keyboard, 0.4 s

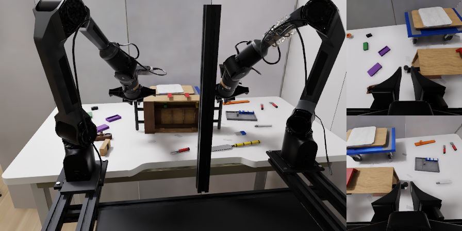R 185 341 928, -3 73 68, 100 0 4, 22. L -145 344 915, -1 73 68, 100 1 1, 22. Camera 475, 0 40 92, 100 0 0

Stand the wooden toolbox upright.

R> a1 f8 w8 x1 L> d2 f9 w9
